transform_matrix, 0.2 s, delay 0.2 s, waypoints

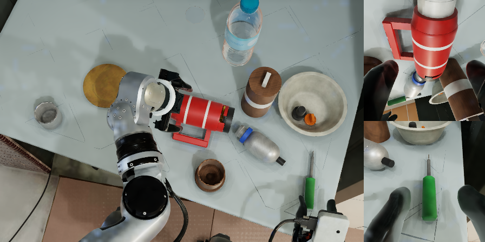R 238 -261 51, 92 -2 -38, -2 -100 -1, 42. L 375 14 88, 20 -39 -90, 96 -11 27, 67. Camera 87 -28 937, 30 4 -95, 15 -99 0
right matrix: 0.381 -0.021 0.924 0.238 -0.013 -1.000 -0.017 -0.261 0.924 -0.006 -0.381 0.051; gripper: 0.042
left matrix: 0.208 0.957 0.205 0.375 0.913 -0.114 -0.392 0.014 -0.352 0.268 -0.897 0.088; gripper: 0.067

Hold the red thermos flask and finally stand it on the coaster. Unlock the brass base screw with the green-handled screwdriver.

right matrix: 0.397 -0.027 0.917 0.232 -0.022 -1.000 -0.019 -0.261 0.917 -0.013 -0.398 0.047
left matrix: 0.210 0.955 0.208 0.375 0.911 -0.114 -0.396 0.015 -0.354 0.272 -0.895 0.089; gripper: 0.068
